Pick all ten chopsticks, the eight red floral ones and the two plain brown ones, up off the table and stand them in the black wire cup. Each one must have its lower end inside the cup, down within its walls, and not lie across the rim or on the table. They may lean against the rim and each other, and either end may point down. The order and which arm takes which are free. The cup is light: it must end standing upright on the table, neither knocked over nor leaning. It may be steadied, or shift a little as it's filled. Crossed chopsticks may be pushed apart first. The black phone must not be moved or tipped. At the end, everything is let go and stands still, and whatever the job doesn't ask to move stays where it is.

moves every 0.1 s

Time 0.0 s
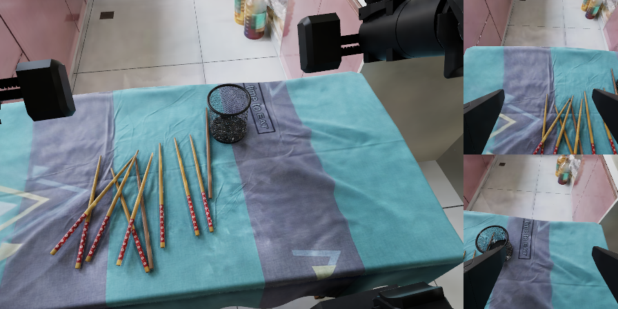C556 R540568344484564575597498522087 L430574321487569571598498520087

R505500501500501500500 L502509500495503501460
R509499502500503500500 L503518499491505502460
R519500503500507500500 L506532499483510505460
R525499504500509500500 L508544498477513506467
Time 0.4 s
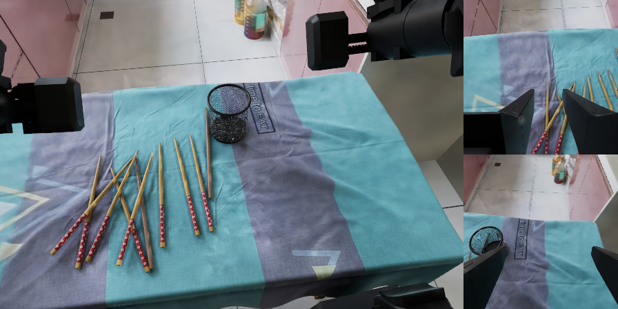C556 R544568345488565575598498517086 L431583320491580560599505509024

R533501504500511500500 L510554498472518506489
R536499503500511500500 L510558498471520505495
R538500502500512500500 L510560498471522504506
R538500501500512500500 L511561498471522503500
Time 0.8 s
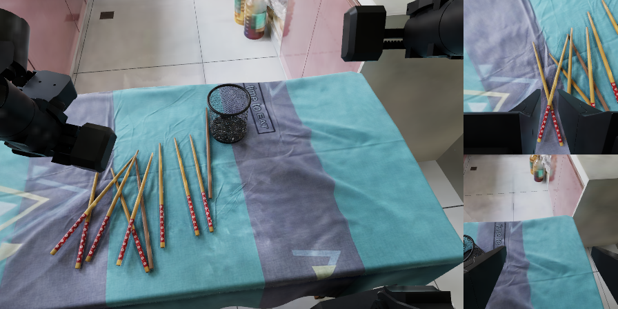C556 R559568346500565576600498501086 L436606318498597525597508477015

R534499499501511500500 L509555498475520501500
R531499498500510500500 L507550498478517500500
R522499498500507500500 L503535499486510500500
R515500498500505500500 L501524500492506500500
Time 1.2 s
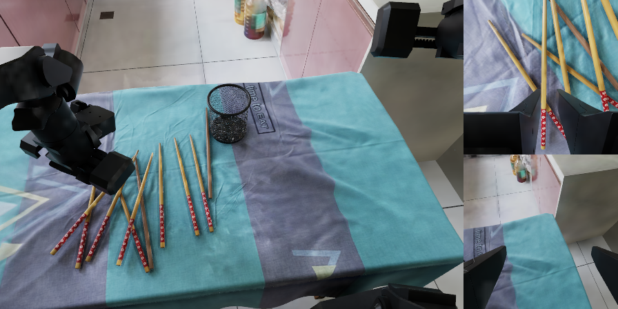C556 R570568345510565576599498489086 L438624317500600499590499457015

R507499499 L499510501
R502500499 L500503501
hold
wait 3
L501510501
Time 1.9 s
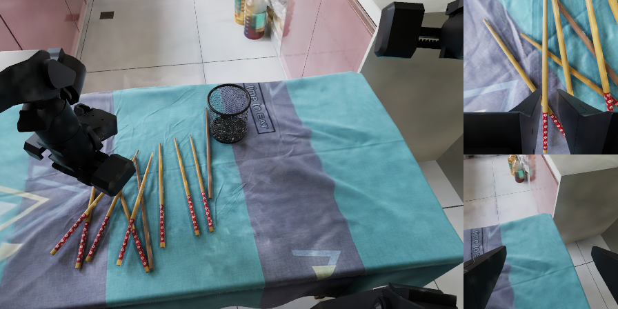C556 R571568345510565576599498488086 L438626317500600498590499456015

L500520502
L500525502
L500525501
L500519500
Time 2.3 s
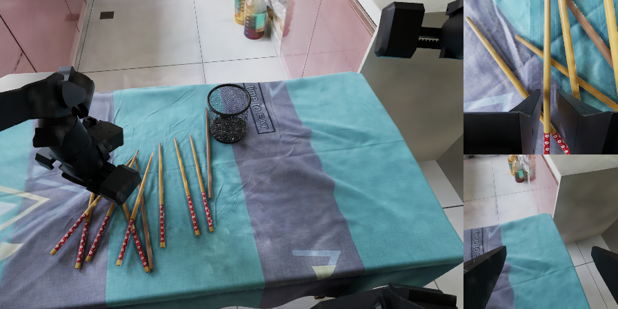C556 R571568345510565576599498488086 L438635318500600498590499456015

L500511500
L499504500
L499502499
L500501500501499500485
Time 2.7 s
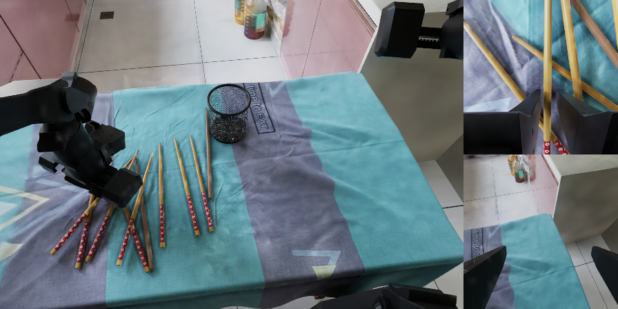C556 R571568345510565576599498488086 L438637318500600498590499456010

L500501500501499500485
L500500500500499500495
hold
hold
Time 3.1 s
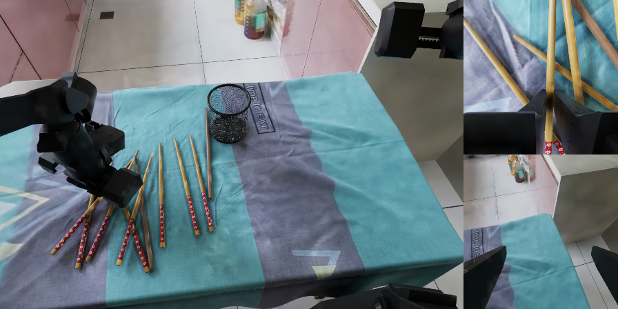C556 R571568345510565576599498488086 L438637318500600498590499456005

L500491500
L502481501501500500496
L513467511508501501496
L523460519512502501496
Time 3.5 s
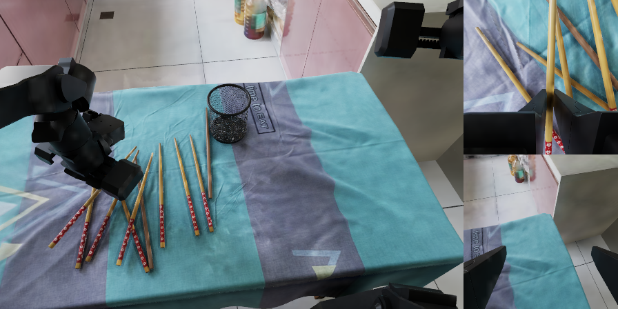C556 R571568345510565576599498488086 L441628320500600504590502456005

L532456528517502499496
L535455531519502498496
L538456533520501496496
L539457533520500495496
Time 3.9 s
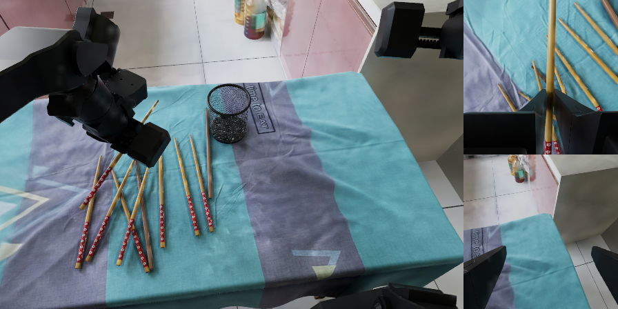C556 R571568345510565576599498488086 L455611333503596529589511456005

L540458534521500494496
L542459535521501493496
L542461536520500491496
L543462535519500489496
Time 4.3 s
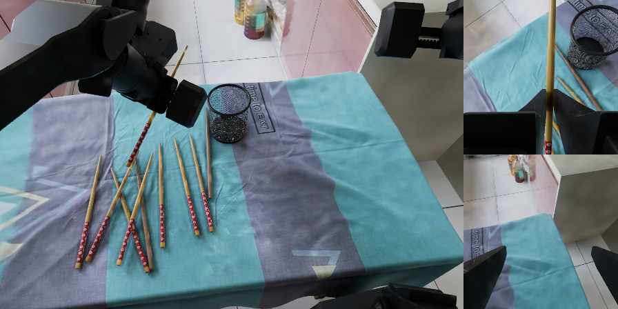C556 R571568345510565576599498488086 L472596348512583555590514459005

L543465536519500488496
L543466537519500487496
L545470538518500486496
L545471539518500486496
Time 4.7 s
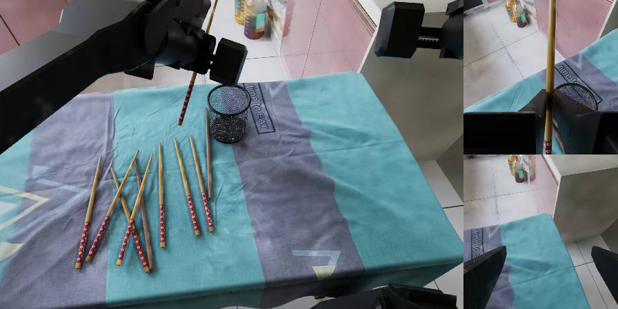C556 R571568345510565576599498488086 L487585361523565572592509463005

L542479536515501487496
L538488533513501488496
L527495524507501492496
L519498516504501496496
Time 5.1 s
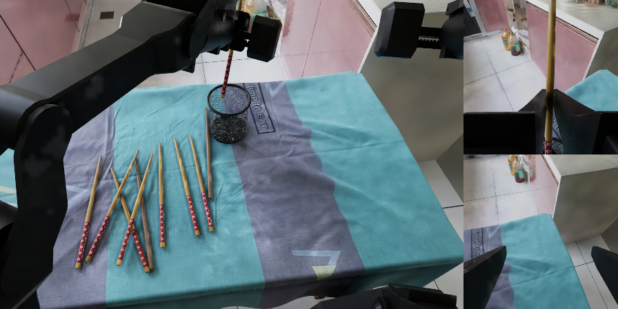C556 R571568345510565576599498488086 L503580375533547582593500462005

L508498507
L503500502
hold
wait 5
L500508499
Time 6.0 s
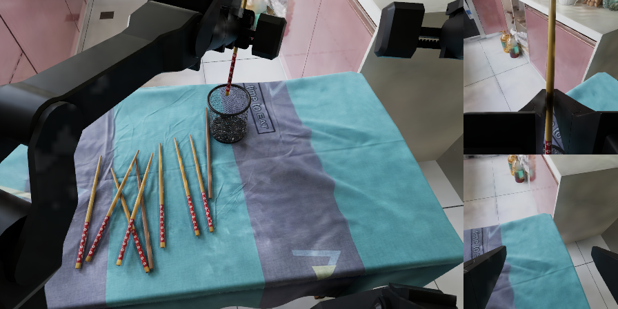C556 R571568345510565576599498488086 L505581376534546582593500462005

L500517498
L498532496
L497539495
L497541494
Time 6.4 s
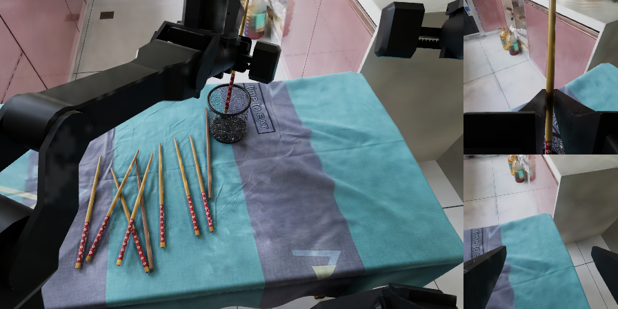C556 R571568345510565576599498488086 L504593374534546582592500462005

L498540494
L499530496
L499525498
L499515498
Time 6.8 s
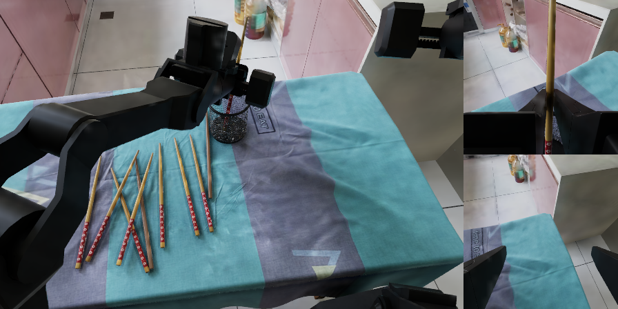C556 R571568345510565576599498488086 L503604372534546582592500462005

L499508499
L499504499499500501515
L499502500499500500515
L500501500500500500514
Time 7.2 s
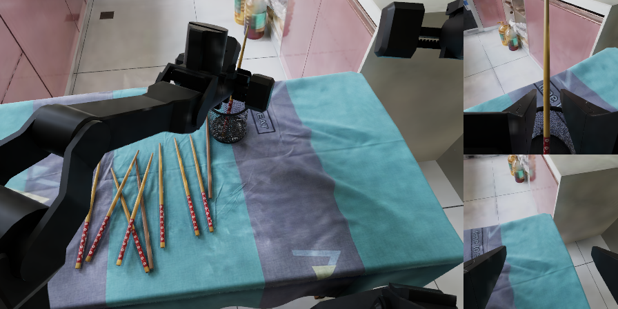C556 R571568345510565576599498488086 L503606372534546582593500462021

hold
hold
hold
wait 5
L493498494498499501500
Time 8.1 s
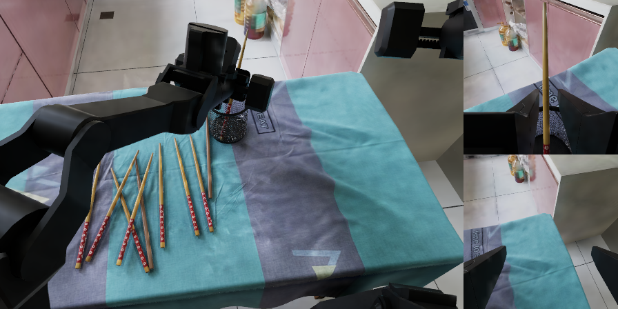C556 R571568345510565576599498488086 L503606372533547582593500462018

L487496488496499502500
L475497475492498505500
L467498466488498508500
L460504459484498510500
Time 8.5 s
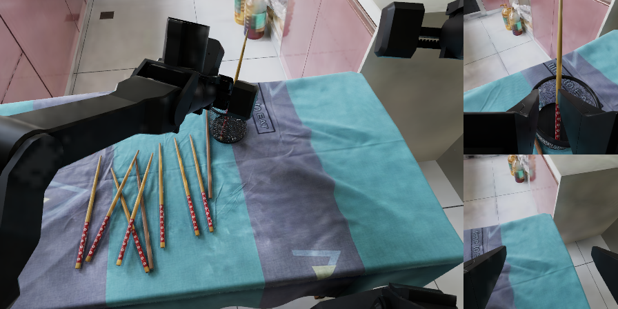C556 R571568345510565576599498488086 L492605361527560576593503464018

L457509456482497510500
L456514455480497510500
L457516456480496509500
L458519456480496508500
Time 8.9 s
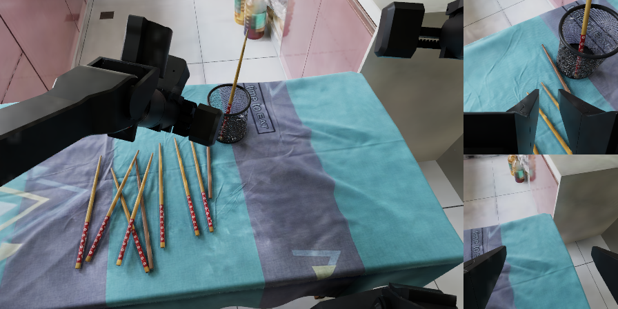C556 R571568345510565576599498488086 L475610343515581557594506467018

L458520456480496508500
L459522456479496507500
L459523457478495506500
L460525457477494504500
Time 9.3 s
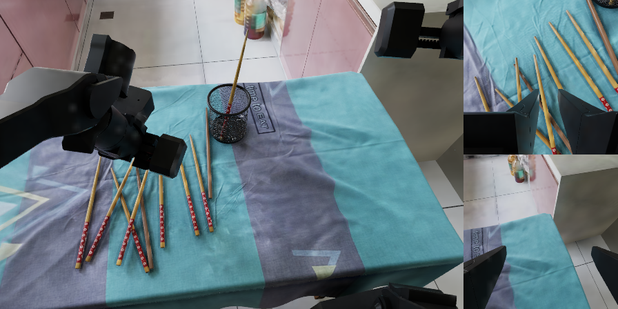C556 R571568345510565576599498488086 L458618325504595531596505472018

L460525458477494503500
L465524463479495502500
L470522469481495501500
L482517481486497500500
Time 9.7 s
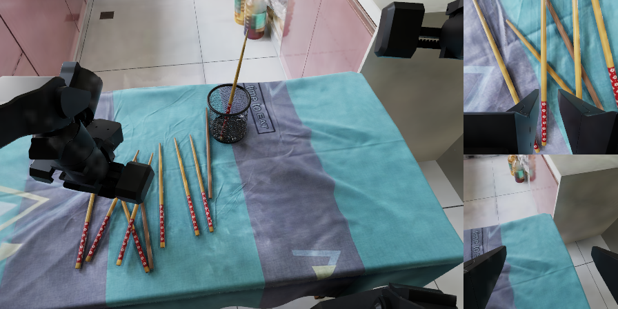C556 R571568345510565576599498488086 L444626311500600504598501478018

L490513490491498500500
L498507497496500500500
hold
hold
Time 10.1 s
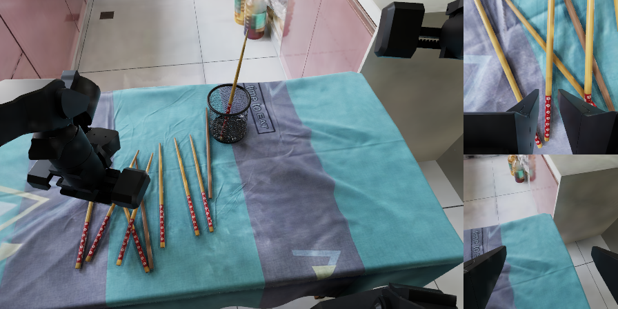C556 R571568345510565576599498488086 L443629310500600498598499479018

L499499502
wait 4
L500501500
L500504500
L500505500
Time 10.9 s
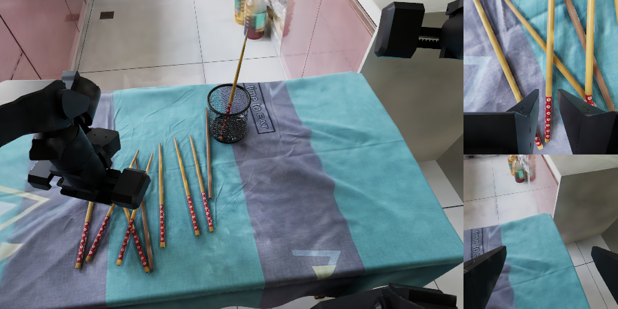C556 R571568345510565576599498488086 L443630310500600498598499479018

L501505500
L501504500
L500503501
L500504500
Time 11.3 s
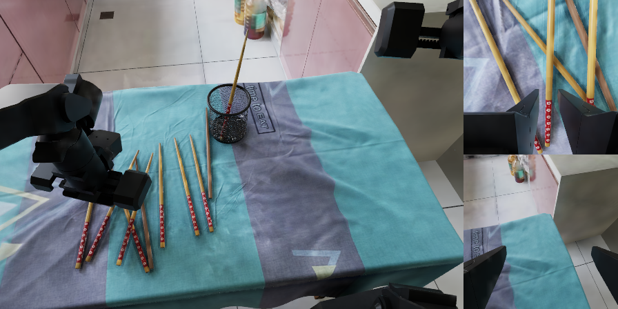C556 R571568345510565576599498488086 L443631310500600498598499479018

L500505500
L500505499
L500503500
L501503500
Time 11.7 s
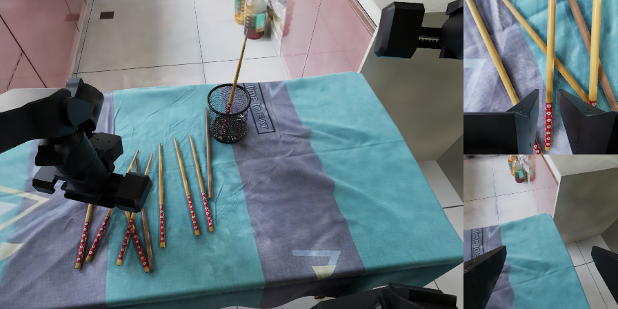C556 R571568345510565576599498488086 L443633310500600498598499479018

L501505500
L500506500
L500505501
L501503500
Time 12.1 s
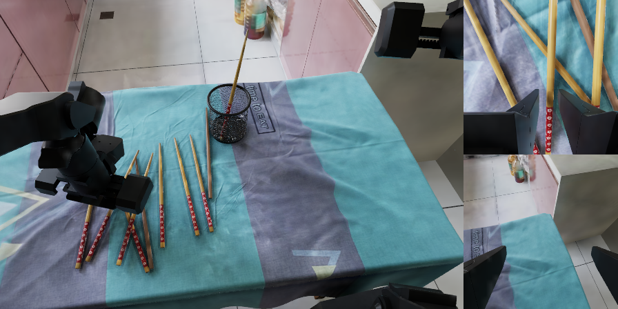C556 R571568345510565576599498488086 L443634310500600498598499479018

L500504499
L500504499
L500505501
L500505500
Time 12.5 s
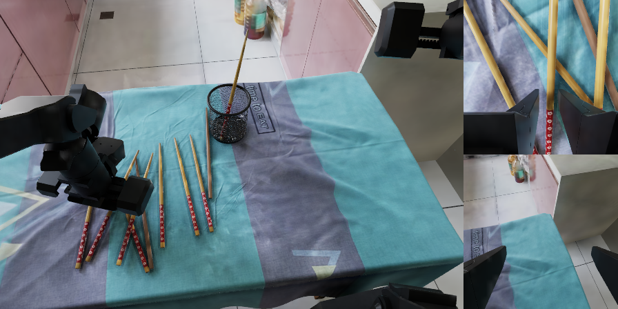C556 R571568345510565576599498488086 L443636310500600498598499479018

L500504499
L500503500
L500504499
L500503500
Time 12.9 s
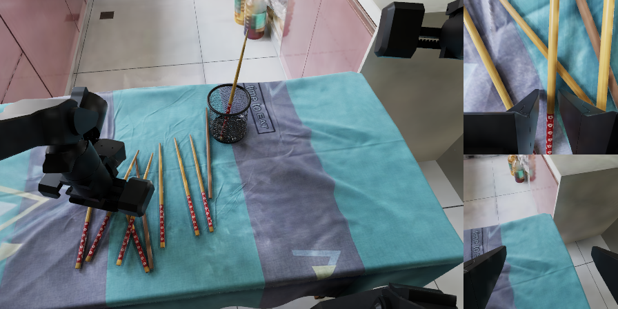C556 R571568345510565576599498488086 L443637310500600498598499479018

L500503500
L501503500
L501503500
L500500500
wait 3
L500499500
L500498500
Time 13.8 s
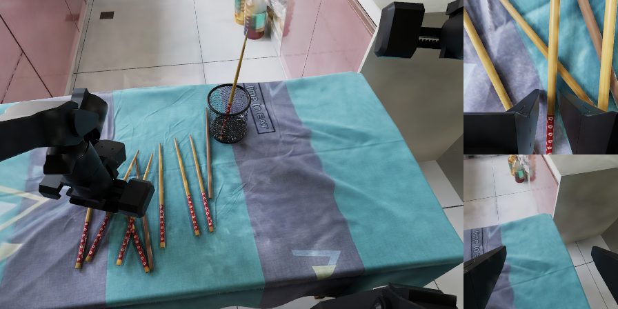C556 R571568345510565576599498488086 L443638310500600498598499479018

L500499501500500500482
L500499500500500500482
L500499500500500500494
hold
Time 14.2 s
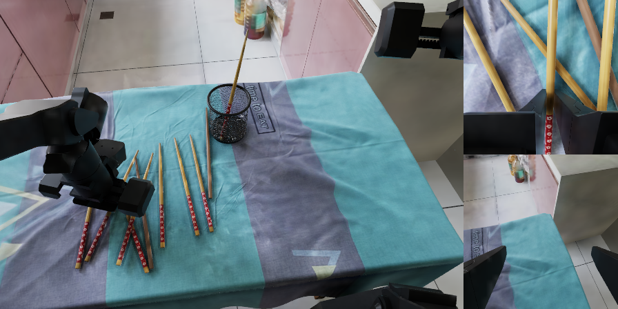C556 R571568345510565576599498488086 L443637310500600498598499479005

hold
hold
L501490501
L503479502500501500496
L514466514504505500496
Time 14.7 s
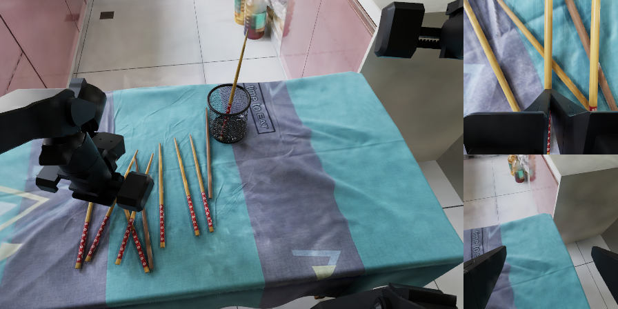C556 R571568345510565576599498488086 L444632311500600499597500477000

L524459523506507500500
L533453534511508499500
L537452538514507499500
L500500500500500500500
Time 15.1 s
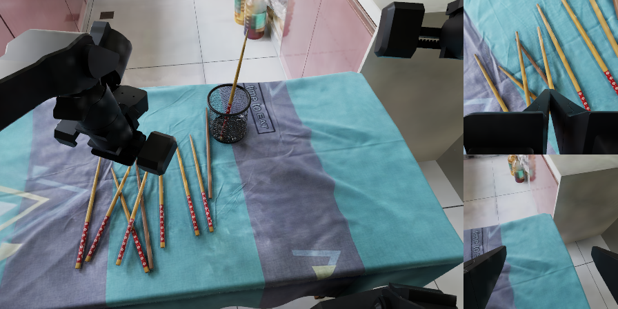C556 R571568345510565576599498488086 L456616323502599512595502468000

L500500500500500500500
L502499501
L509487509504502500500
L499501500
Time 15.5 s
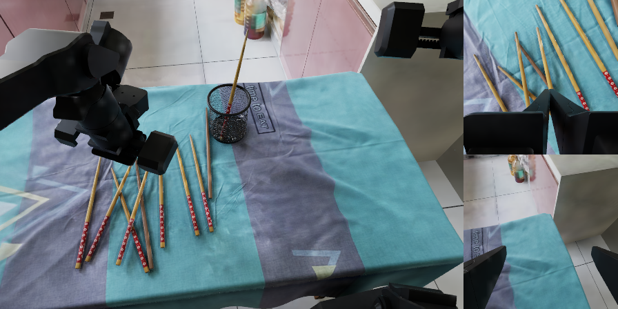C556 R571568345510565576599498488086 L456616323502599512595502468000

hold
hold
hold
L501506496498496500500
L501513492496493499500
